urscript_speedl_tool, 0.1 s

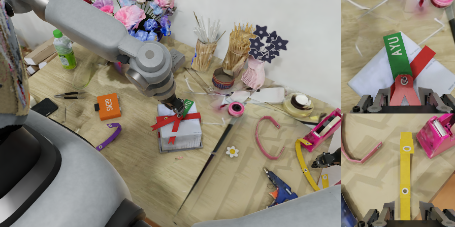R 466 765 357, -4 97 24, 99 0 14, 34. L 17 692 515, 22 94 25, 75 0 -66, 40. Camera 848, 0 81 59, 100 0 0

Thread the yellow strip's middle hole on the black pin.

speedl(in_tool([-0.004, -0.001, 0.064, 0.00, 0.00, 0.00]), a=5) # right
rq_move(172) # right
speedl(in_tool([0.001, 0.002, -0.059, 0.00, 0.00, 0.00]), a=5) # left
rq_move(156) # left
